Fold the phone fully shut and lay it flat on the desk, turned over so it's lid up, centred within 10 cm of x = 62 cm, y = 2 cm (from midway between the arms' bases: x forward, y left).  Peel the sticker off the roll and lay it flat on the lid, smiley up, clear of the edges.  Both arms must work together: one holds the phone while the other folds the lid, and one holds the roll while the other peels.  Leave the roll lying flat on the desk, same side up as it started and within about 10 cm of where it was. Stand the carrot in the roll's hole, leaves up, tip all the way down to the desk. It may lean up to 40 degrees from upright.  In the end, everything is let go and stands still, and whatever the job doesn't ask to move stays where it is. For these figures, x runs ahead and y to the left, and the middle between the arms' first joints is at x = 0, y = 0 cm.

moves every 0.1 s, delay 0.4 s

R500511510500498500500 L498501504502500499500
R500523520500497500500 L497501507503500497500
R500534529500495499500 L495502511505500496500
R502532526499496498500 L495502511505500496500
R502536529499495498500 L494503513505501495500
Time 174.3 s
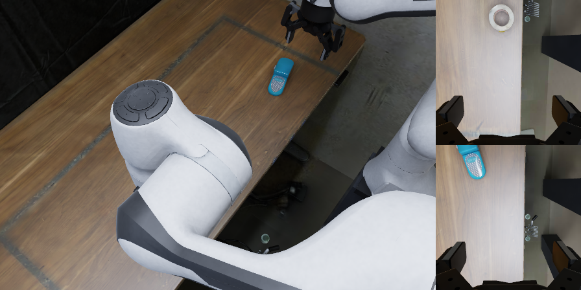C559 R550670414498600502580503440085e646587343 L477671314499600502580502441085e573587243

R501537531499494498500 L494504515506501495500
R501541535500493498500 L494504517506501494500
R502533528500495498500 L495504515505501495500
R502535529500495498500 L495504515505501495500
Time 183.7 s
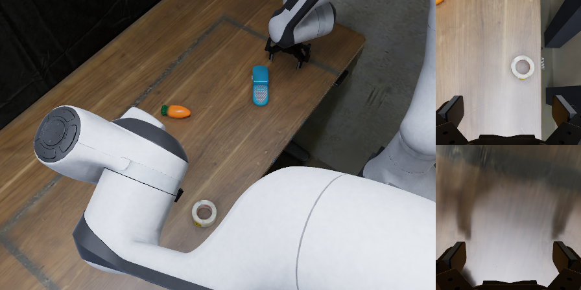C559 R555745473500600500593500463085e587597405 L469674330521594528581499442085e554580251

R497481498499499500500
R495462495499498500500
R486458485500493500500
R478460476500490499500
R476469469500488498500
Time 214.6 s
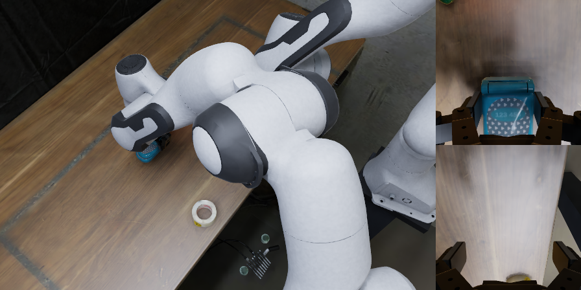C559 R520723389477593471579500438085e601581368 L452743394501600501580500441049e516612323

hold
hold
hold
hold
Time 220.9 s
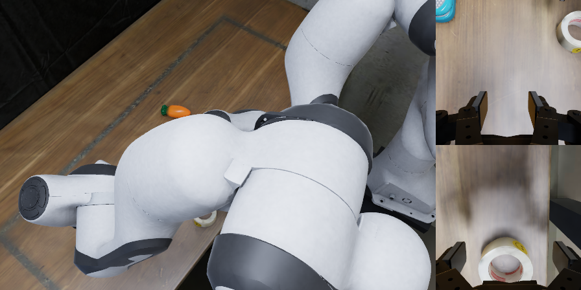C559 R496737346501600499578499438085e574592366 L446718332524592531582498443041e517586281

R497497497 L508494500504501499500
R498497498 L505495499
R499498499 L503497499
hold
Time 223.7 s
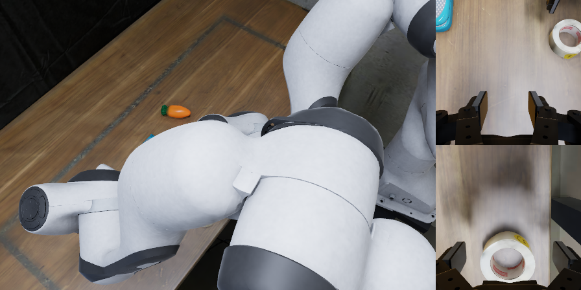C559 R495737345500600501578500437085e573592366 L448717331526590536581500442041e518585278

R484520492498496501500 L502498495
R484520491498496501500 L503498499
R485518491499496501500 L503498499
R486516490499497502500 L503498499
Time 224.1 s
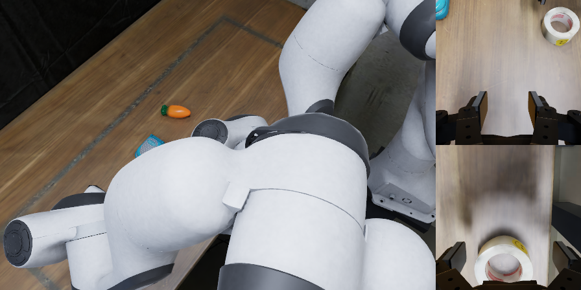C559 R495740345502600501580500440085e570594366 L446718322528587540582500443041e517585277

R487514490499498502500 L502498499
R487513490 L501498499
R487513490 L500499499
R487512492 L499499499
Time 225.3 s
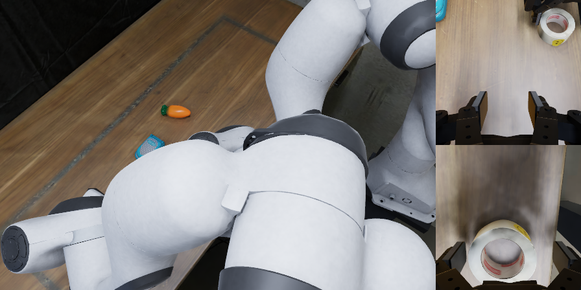C559 R491744340501600501583499444085e565598365 L447717322530587540581500441041e516585277

hold
hold
R500497501
R501497501
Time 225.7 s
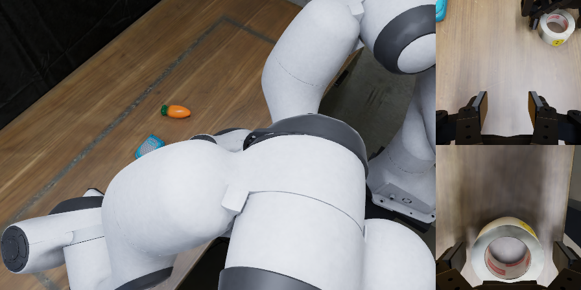C559 R489747339500600500582500443085e563600364 L447717322530587540581500441041e516585277

R502498501
R502498501
R502498501
R502498501
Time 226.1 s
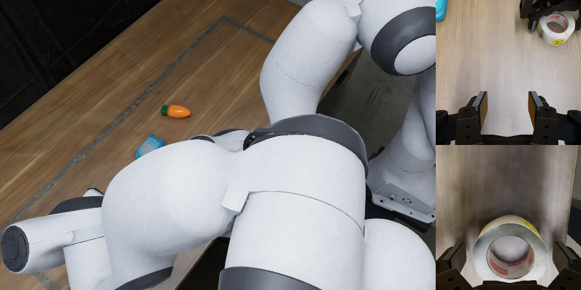C559 R489747339500600500582500443085e563600364 L447717322530587540581500441041e516585277

R502498501
R502498501
R502498501
R502498501
R502498501
R502498501
R503499501
R503499500
R502500500
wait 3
R500500500500500500460
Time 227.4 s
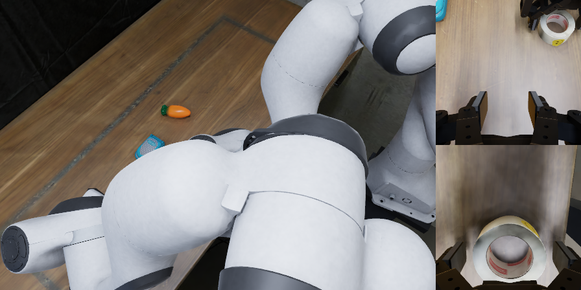C559 R489747339500600500582500443085e563600364 L447717322530587540581500441041e516585277

R500500500500500500460
R500500500500500500460
R500500500500500500460
R500500500500500500460
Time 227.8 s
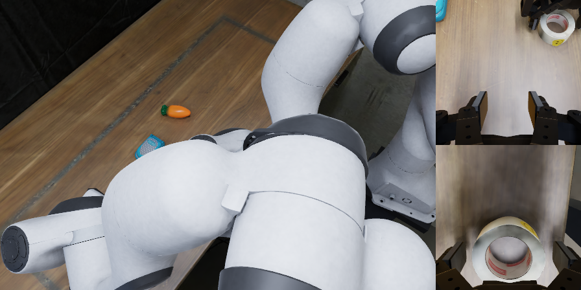C559 R489747339500600500582500443081e563600364 L447717322530587540581500441041e516585277

R500501500500500500460
R499501500500500500460
hold
hold
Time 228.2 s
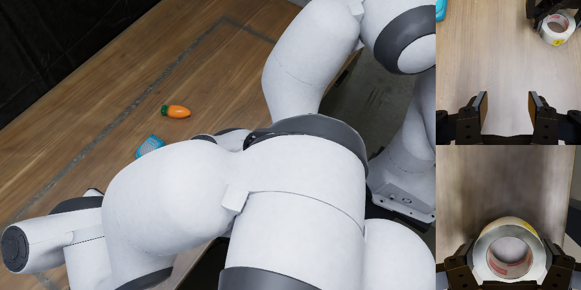C559 R489746340500600500582500443063e564599364 L447717322530587540581500441041e516585277

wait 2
R498487500499500500490
R498474501498500501490
R493469504493500504490
R492469507488500507490
R491474510483499510490
R490481513480499513490
R489486513479499514490 L505497509
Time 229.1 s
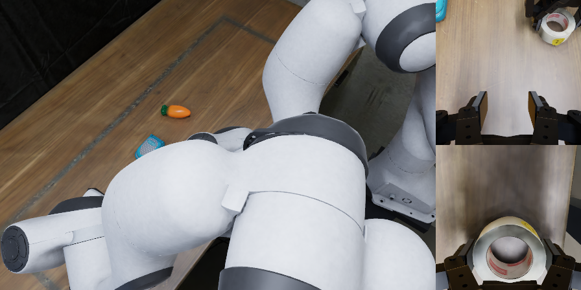C559 R488743340498600499582501443063e565598366 L447717322530587540581500441041e517585277

R488488513479500514490 L511494518
R486489511479500515490 L515491525
R483491508478500515490 L519490529
R481492506477500516490 L521490530
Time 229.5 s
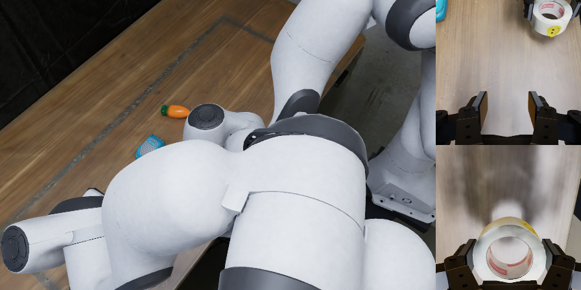C559 R483735343487597481582500442063e570596376 L447717322530587540581500441041e517585277

R479492505476500516490 L522491530
R477491504475500517490 L521492529
R476490504474500517490 L520493528499497501500
R476489502474500517490 L518494526498497502500
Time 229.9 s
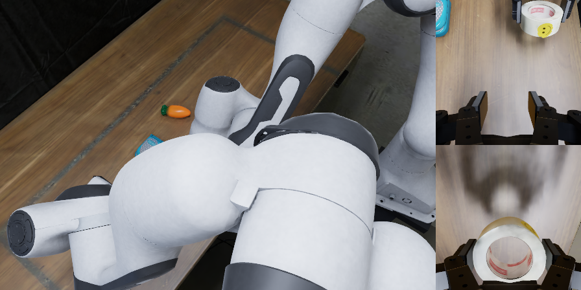C559 R480731349474590465582501442063e573599393 L451714330531586541580500440041e519584277

R476489501476500516490 L516495523498497502500
R476489499479501515490 L514497519498497502500
R480491496484501511490 L509499512498497502500
R482491494487500510490 L508500509498498502495
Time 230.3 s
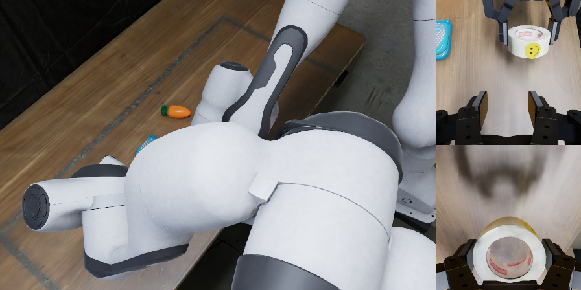C559 R476729354462575446581500442063e579612416 L457710340532585541580500440041e523583277

R484491494489500509490 L507501507498498501495
R485490496490500509490 L507501508499498501500
R487491498490500508490 L507501508499497502500
R488492499490500508490 L507500509498497502500
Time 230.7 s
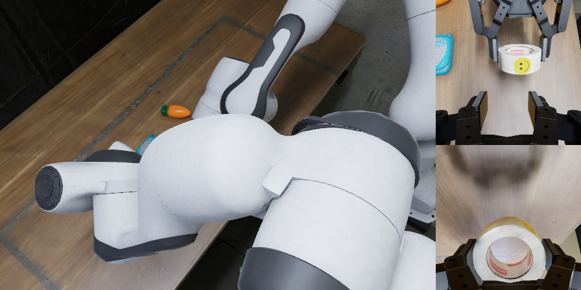C559 R473727355456565438581499441063e583624429 L459709345531586541580500440039e524582277

R489492499490500508490 L507500509498497502500
R490493498491499508490 L507500508498498502500
R491494497492499506490 L505502505498498502500
R493494496494499505490 L503503502498498502500
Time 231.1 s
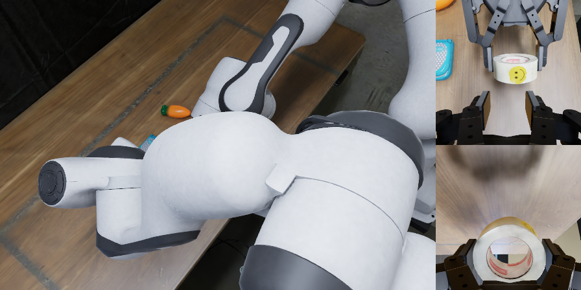C559 R470726356452558434580499441063e585632434 L461708347531585541580500440036e525582277

R494495495495498504490 L502503501498498501500
R495495495496498503490 L502504500498498501500
R495495495496498503490 L502504500498498501500
R496496497497499503490 L502503500
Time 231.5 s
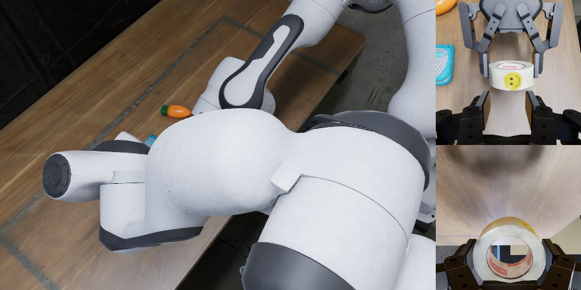C559 R469725356450554432580499440063e587636436 L462707349531585541580500440036e526582277

R498498498498499502490 L501502499
hold
L499500498
L499499498
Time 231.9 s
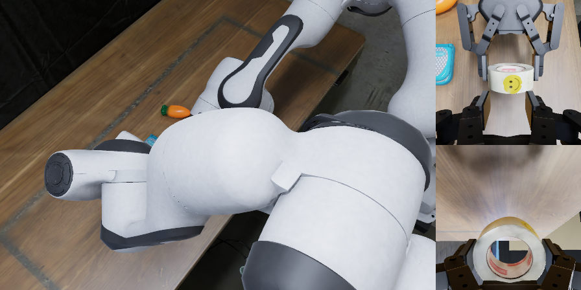C559 R468724355449551430581500441063e587639437 L462708349530586541581499441036e526582277

hold
hold
hold
hold
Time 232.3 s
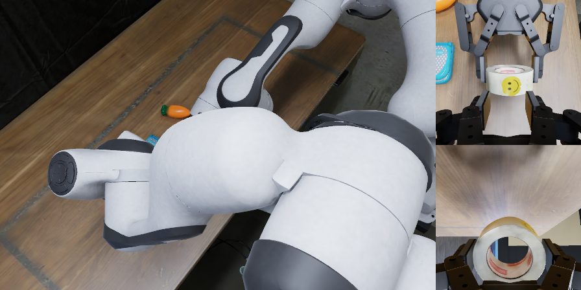C559 R468724355449550430581500441063e588641438 L462708349530586541581499442036e526582277

hold
L504506502501499503500
L508509504502497504500
L510512507503496505500
L512510508504497505500
L509507507504498504500
L506505506504499502500
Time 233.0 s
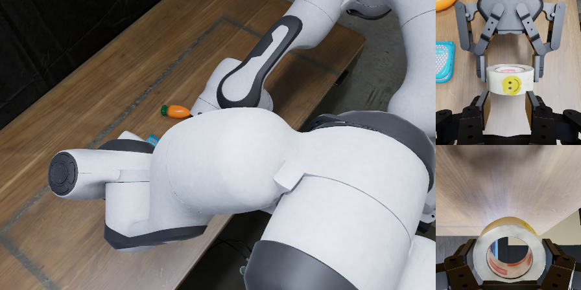C559 R467724355449550429581500442063e588641438 L462709349528587541582501442036e526582277

L503505506503500502500
L502506507503500501500
L502508508503500501500
L502509509
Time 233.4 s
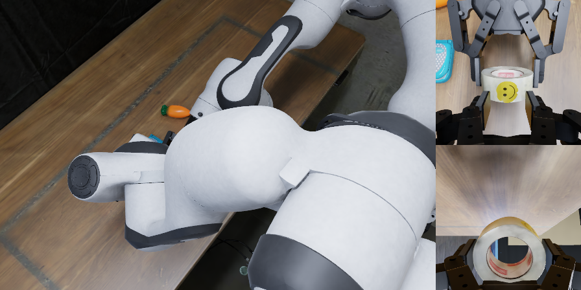C559 R467724355449550429581500442063e588641438 L466712350524587542584504445036e528582277

L500508508
L499507507
L498507506
L498507505
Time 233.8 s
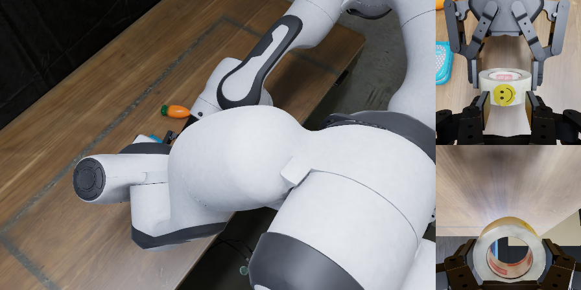C559 R467724355449550430581500442063e588640438 L466713351523587544584505446036e528582277

L498507505
L498507505
L498506505
L497504504
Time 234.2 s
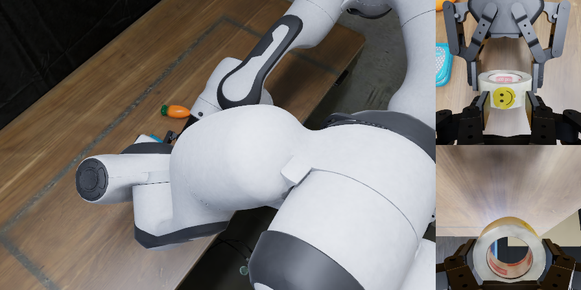C559 R468724355450550430581500442063e588640438 L467713351523587544584505446036e528582277

L496502503
L496500502
L496499501
L497498501
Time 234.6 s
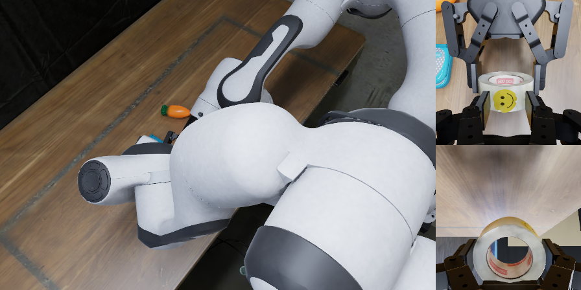C559 R468724355450550430581500442063e588640438 L467715352523587545584506446036e527582278

L498498500
L499498500
hold
hold
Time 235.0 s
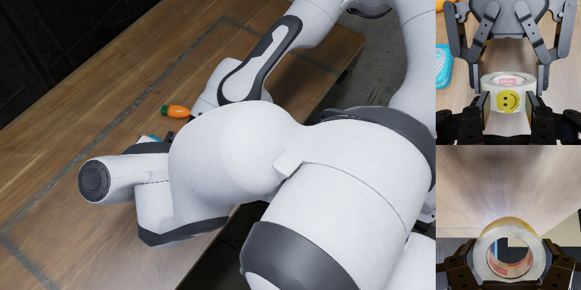C559 R468724355450550430581500442063e587640438 L467715353522587545584507445036e526582279

hold
hold
hold
hold
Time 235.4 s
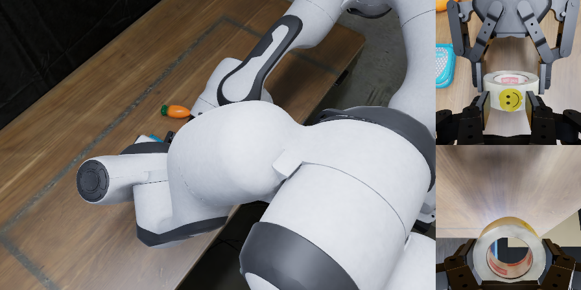C559 R468724355450551430581500442063e587640438 L466715353522586545584507446036e526582279

hold
L503501500500500500492
L505502501500500500492
L504502501500500500468
R500499497 L504502500500500500473
R500498497 L504502500500500500477
R499497496 L504502500500500500484
R499497496 L504502500500500500484
R499497496 L504502500500500500484
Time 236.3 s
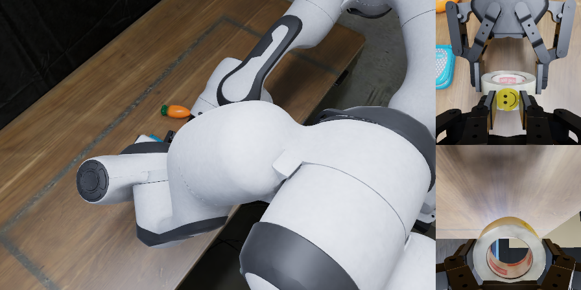C559 R468725356449551430581500441063e587640438 L466715353523586545584507446016e526582279

R499497496 L504502500
R499497496 L504502500
R499497496 L504502500
R500497496 L504502500
R500497497 L503499499
R500497497 L503496497
R500497497 L502492495
R500497497 L501488493
R500498498 L497480488
R501499498 L493473484
R507506496505500495490 L481476479497501500490
R513514495511501491490 L468479475496501500490
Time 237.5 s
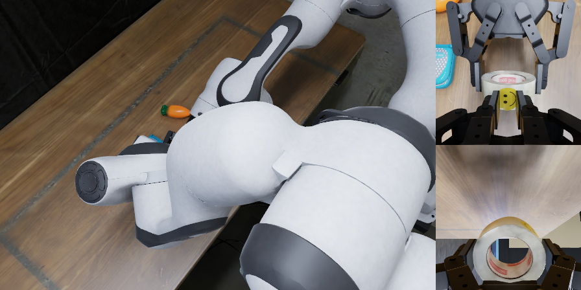C559 R467724355449551430581500441063e587640437 L466714352523586546584507446016e527582278

R514516499512501490490 L468484479496500500490
R515518503517502488490 L463490479496500499490
R515519509520503488490 L461497479495500498490
R514518513520503489490 L464501482494501498490
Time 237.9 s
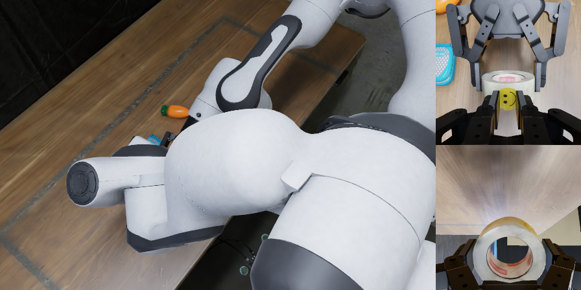C559 R468723351451551429582499443063e585637436 L463710348524586544582506444016e527582276

R514517514522503488490 L459504480494501498490
R515517515523504488490 L456505479493502498490
R513514517521504490490 L460504481494501498490
R514513516523504489490 L471503486495501499490
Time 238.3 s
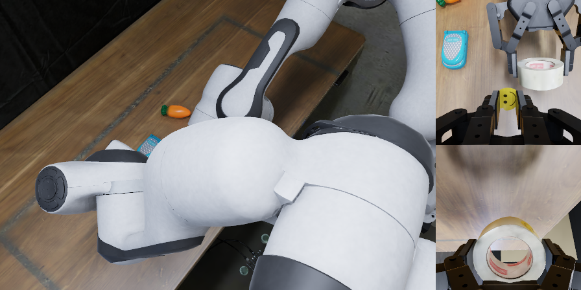C559 R472726345459564435583497444063e578624426 L452707342525587543582505443016e524583276

R515513515525504488490 L482502491496501499490
R517514514527504486490 L491501494497501500490
R517510513528503486490 L495500495497501500490
R514504512527503486490 L496499494497501500490
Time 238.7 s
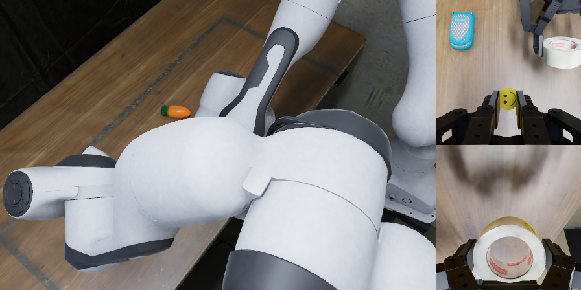C559 R476731342467578446583496444063e572611409 L442708338526588540582502443016e519584278

R510499512527504488490 L496499494
R508497512526503488490 L496499495
R507499512525503488490 L497499497
R506503512523503489490 L498500499
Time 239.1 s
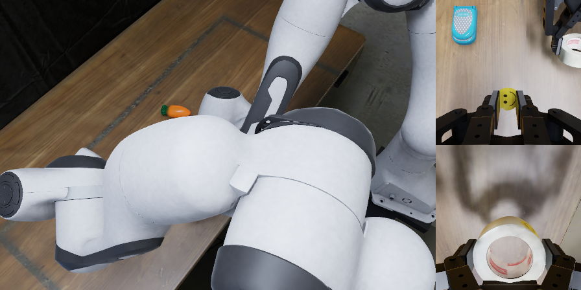C559 R483738339481591463583495444063e568602389 L442708338527588539581501442016e517585279

R502505514520503491490
R497505516515503494490
R492506519510503498490
R488507520507503500490
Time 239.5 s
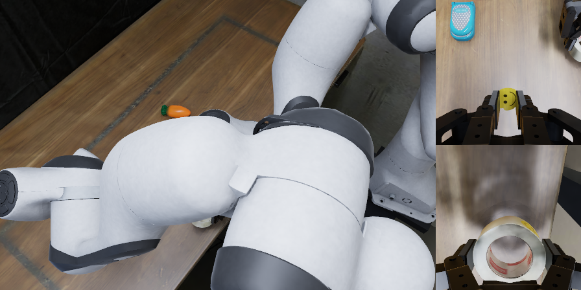C559 R490740336495599486583496444063e568596368 L440708337527589537581500441016e517585279

R487509521505503501490
R487511520504503501490
R486511518503503501490
R485510516503502502490
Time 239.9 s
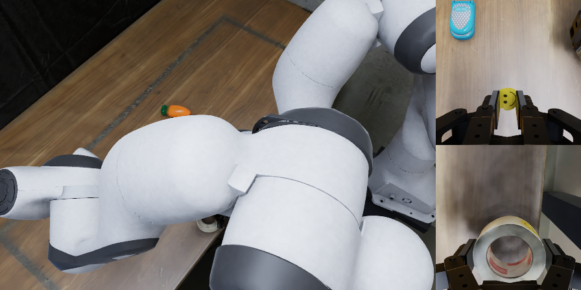C559 R492742335501600496582497443063e567596361 L441708337527589537581500442016e517585280

R484509515503502502490
R484506515503502503490
R484503515503502503490
R484502515503502503490
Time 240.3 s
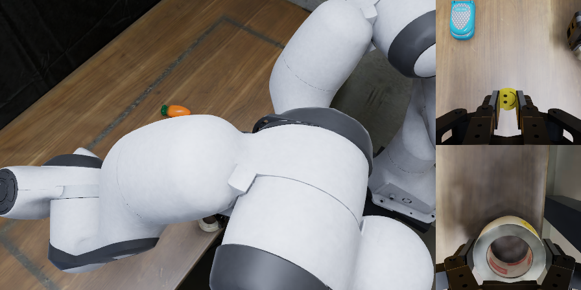C559 R493745336503600498582496443063e566598361 L440708337527589537581500442016e517585280

R484502516502502503490
R484502516502502503490
R484502516502502503490
R486502514502502503490
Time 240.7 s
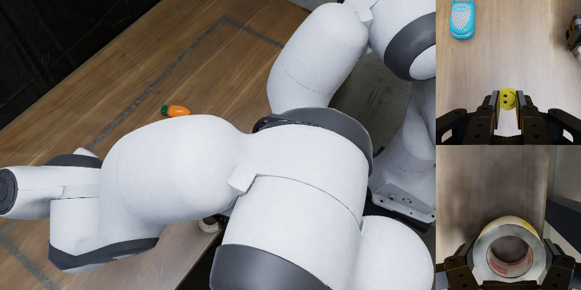C559 R493746336503600498582497443063e565598361 L440708337527589537581500442016e517585280

R488501511501502502490
R490501510501502502490
R491501508
R493501507
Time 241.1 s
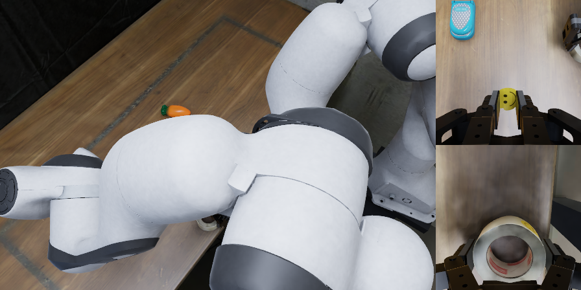C559 R492746337502600499582497442063e565599361 L440708337527589537581500442016e517585280

R495501505
R497501503
R498501502
hold
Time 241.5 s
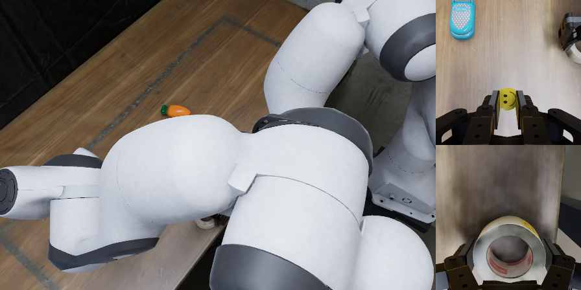C559 R490746339501600500581499441063e564599361 L440708337527589537581500442016e517585280

hold
hold
hold
R500501500500500500522
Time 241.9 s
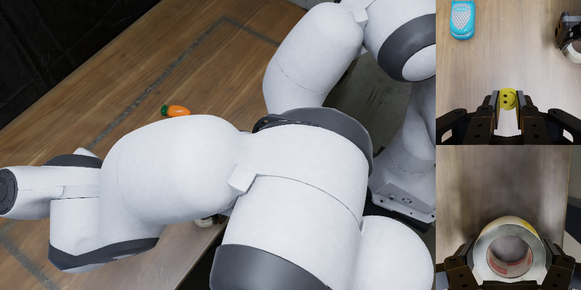C559 R489746339501600500581500441063e564599361 L440708337527589537581500442016e517585280

R500501500500500500522
R500501500500500500522
R501500500500500500515
R500498499500500500506
R500496499
R500496499
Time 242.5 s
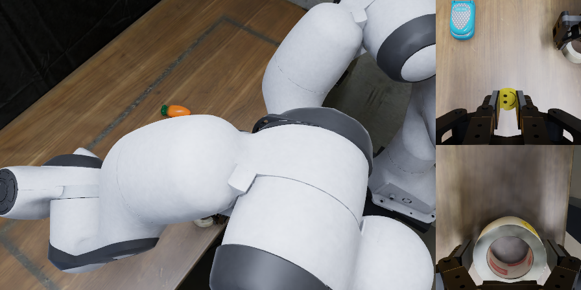C559 R489747340501600500581499441079e564600361 L440708337527589537581500442016e517585280

R501497499
R502497499
R502497499
R502497499
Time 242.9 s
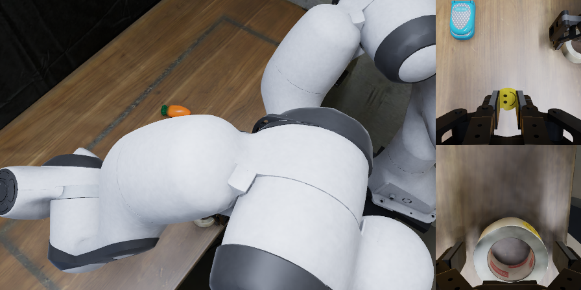C559 R489747340501600500581500441085e563600361 L440708337527589537581500442016e517585280

R502497499
R502482500
R502468501
R502456503
R501457517500506499500
R500464530499512499500
R502477531499512499500
R502489536499514498500
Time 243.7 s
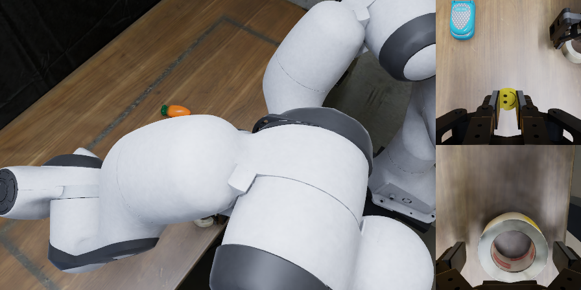C559 R487742339500600501581501441085e566598361 L440708337527589537581500442016e517585280

R501497539499516498500
R499500540498517498500
R496500543498519498500
R494500544498520498500
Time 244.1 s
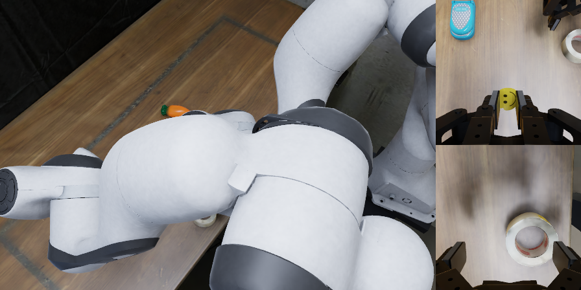C559 R485732348499600502575502434085e571593364 L440708337527589537581500442016e517585280

R492499542498519498500
R490500542498519499500 L502505513497500502490
R488501542498519499500 L504511527495500504490
R488503540498518499500 L506515536492499505490
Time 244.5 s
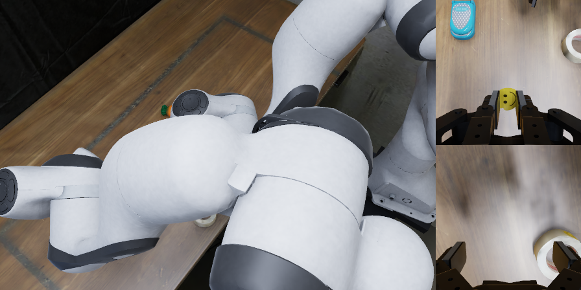C559 R484732361499600502562502421085e572593367 L440708337527589537581500442016e517585280

R487504541497519498500 L508520541490499505490
R486506541497519498500 L506524541489498505490
R486506540497519498500 L503525538489498505490
R485506542498519498500 L500525538489497505490
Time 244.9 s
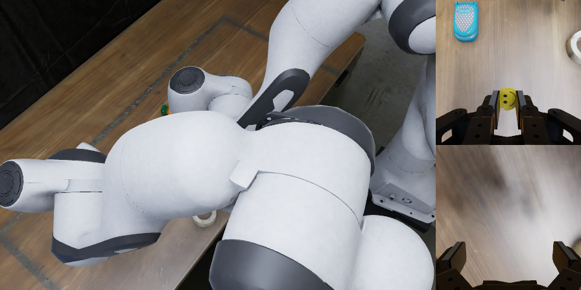C559 R481730375499600502546503411085e572594370 L441708343523591535581502441016e517586282

R485506542498519499500 L498525540489497505490
R485506541498519499500 L497524540489497505490
R484507541497519499500 L497525541489497505490
R484507542497519499500 L496526543489497506490
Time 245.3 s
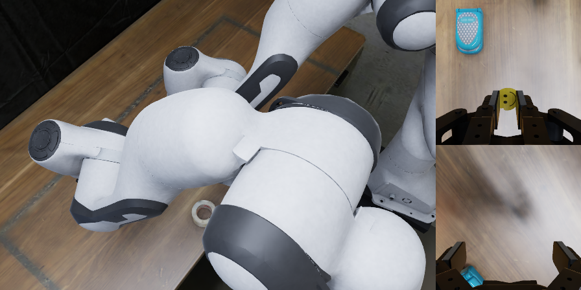C559 R478730388500600502529502404085e570595373 L445713355517595527581502441016e517587287

R483507541497518499500 L496525541490497506490
R483506543497519499500 L496526542489497506490
R483506543497519499500 L495526542489497506490
R483506542497519499500 L494526541489497506490
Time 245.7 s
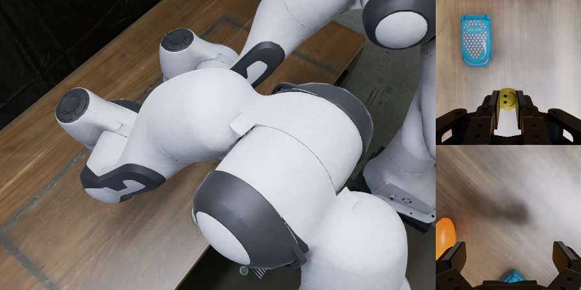C559 R475729402500600502511502401085e567598377 L447718367512598518581501441016e516591295

R483507541497518499500 L492527535490497505490
R483507538498517499500 L492528527491497504490
R484507533498515499500 L491526519492497503490
R485507528497513500500 L490523513493497503490
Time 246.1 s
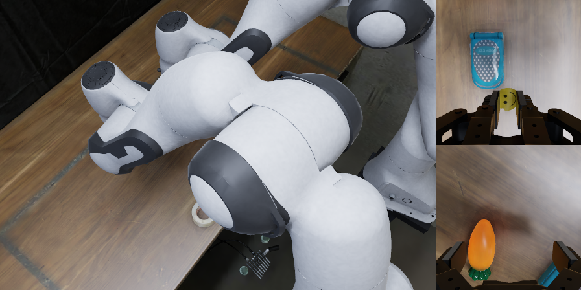C559 R472729415500600502492502400085e564601380 L449723381505599510581501441016e515596304

R487507519497509500500 L490518507494497502490
R490507510497506500500 L491518503495497501490
R492506504497504500500 L492518500495497501490
R494506500497502500500 L492519498495498501490
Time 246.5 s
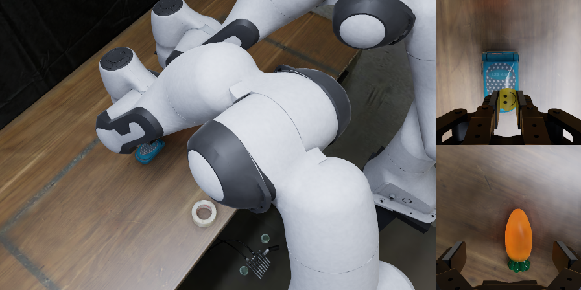C559 R469729426501600502477502403085e561604383 L449728389501600505581502442016e515601312

R495505499 L493519497496498501490
R495505499 L493518498496498501490
R496505499 L493518498497498501490
R496504500 L493518499497498501490
